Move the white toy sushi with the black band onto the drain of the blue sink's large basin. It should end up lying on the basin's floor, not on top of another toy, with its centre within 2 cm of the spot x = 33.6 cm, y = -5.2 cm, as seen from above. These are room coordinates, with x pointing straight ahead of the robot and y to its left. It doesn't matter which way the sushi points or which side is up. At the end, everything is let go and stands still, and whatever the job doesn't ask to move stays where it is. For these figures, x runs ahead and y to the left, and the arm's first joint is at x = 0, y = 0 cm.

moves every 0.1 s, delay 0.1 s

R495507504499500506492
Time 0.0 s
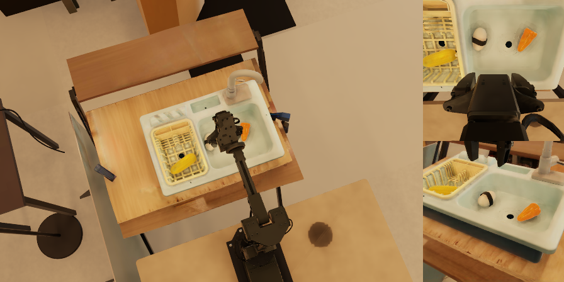C575 R507785323504600496405503468056

R494514510498501511492
R492524514498501512500
R494531516498502511500
R498523511498503507500
R501522507497503505500
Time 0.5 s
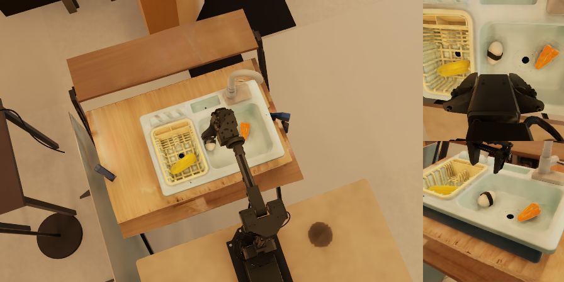C575 R500793327486599493408484465049

R499522507498502507500
R501522506498502506500
R503519506498502505500
R503515505498502505500
R504513503498503504500
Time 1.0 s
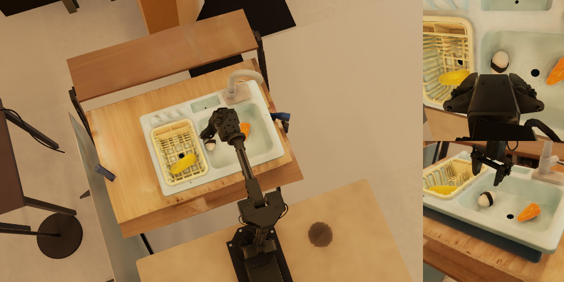C575 R497801329474596490411472465049

R505512502499503503500
R505510502499502503500
R504510503499502503500
R505510503499502503500
R505510502499502503500
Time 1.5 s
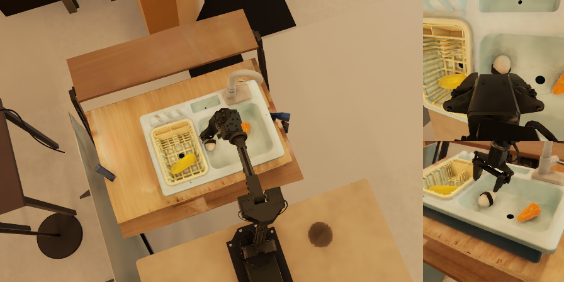C575 R496805329468594488413466465049

R505507502
R506504502
R506502502
R506502502
R505502502
R505502502
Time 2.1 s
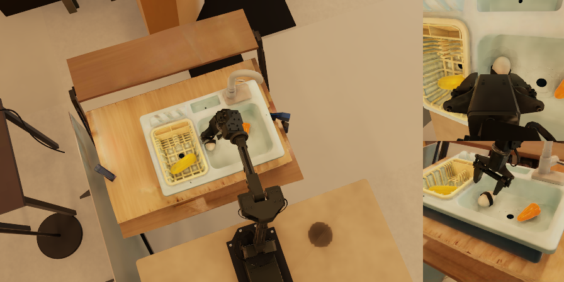C575 R497806329466593487413464466049

R504502502
R503502501
hold
hold
hold
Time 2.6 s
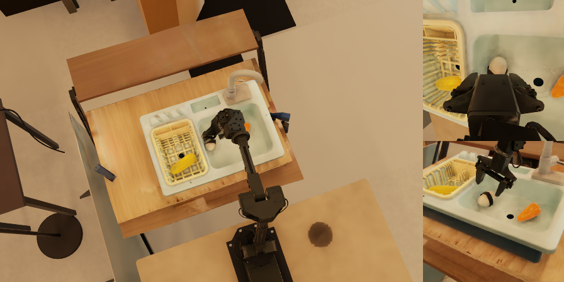C575 R498807330466593488413464467049

hold
R499503499
R499506500
R499507499
R499508499
R498508499
R498507500
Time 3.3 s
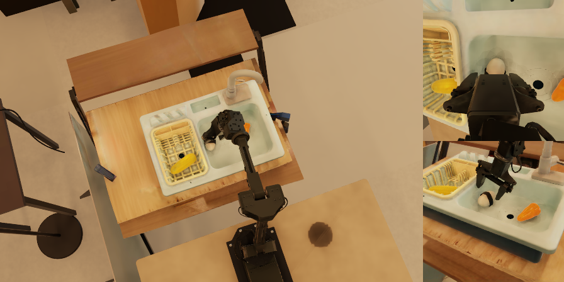C575 R498810330466593488412464468049

R498507499
R498505499
R498505499
R498506499
R498508499
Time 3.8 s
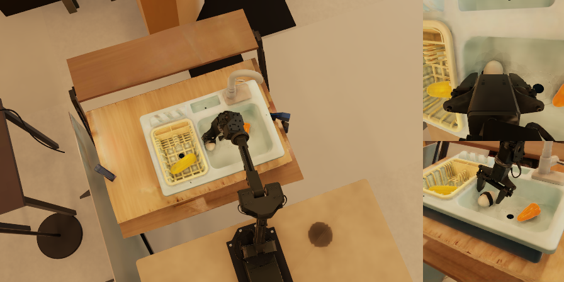C575 R498813330466593489412464468049

R498507499
R498507499
R498507499
R498508499
R498506499
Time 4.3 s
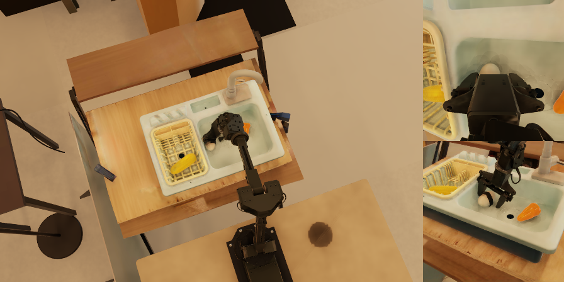C575 R498816330466593489412464468049

R498503499
R498503499
R498503499
R498503499
R498503499
R499502499
R500503499
R500502499
R500502499500500500460
R500502499500500500460
R500500498499500500467
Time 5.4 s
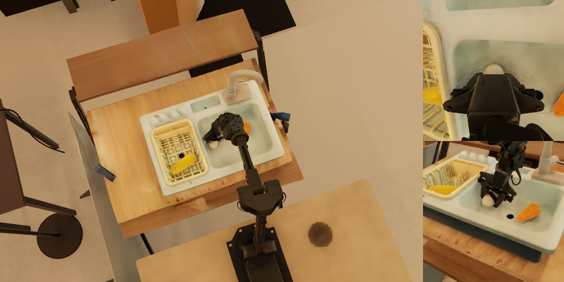C575 R498817331466593489412464468024

R500499499499500500477
R500499499499500500477
R500499499500500500477
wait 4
R500495500
R500492500
R500487501500506497490
R501482501500512495490
R503481502500515494490
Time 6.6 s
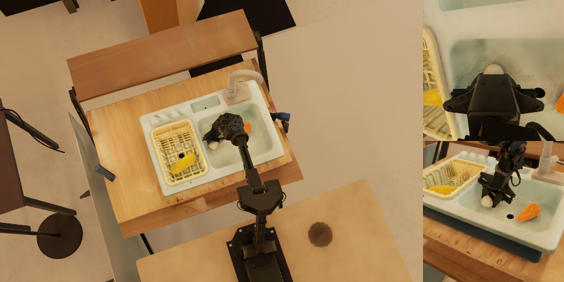C575 R498816330467594490409465479024

R505479502501516493490
R509483502501516493490
R511485502501516493490
R514490502500517492490
R516492502500517493490
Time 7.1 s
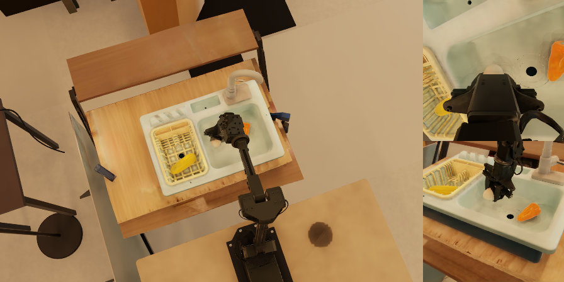C575 R502811331477597496403477508024

R517494502500517493490
R517496502500518492490
R518498504501518492490
R517501503501518493490
R514504503501518493490
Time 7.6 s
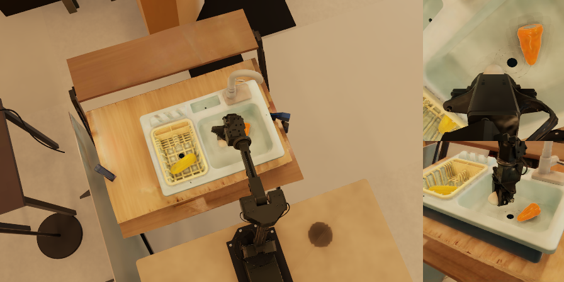C575 R509812330489599497408491538024

R511506504501517493490
R506503504501511495490
R504504503501507496490
R503505503502508496490
R502505503501508497490
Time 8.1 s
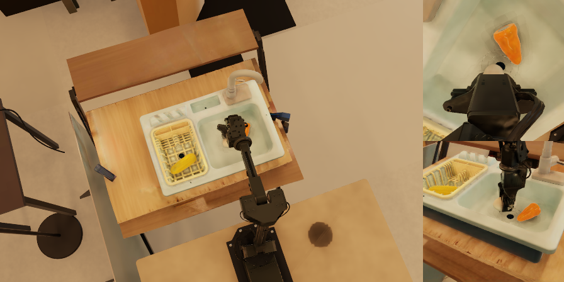C575 R513815331496600499418497557024

R502504503501506497490
R502504503502503498490
R500504503
R500503503
R500500503
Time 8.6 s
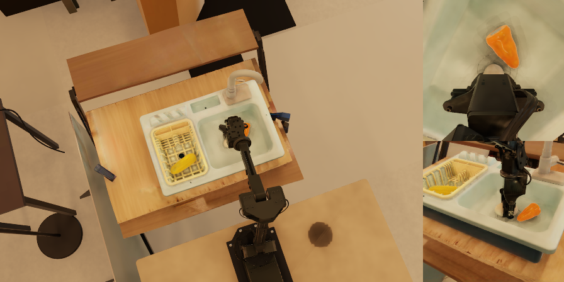C575 R513818332498600499421499561024

R500498503
R500498502
R500498502
R500498502
R500498502
R500498502
R500499502
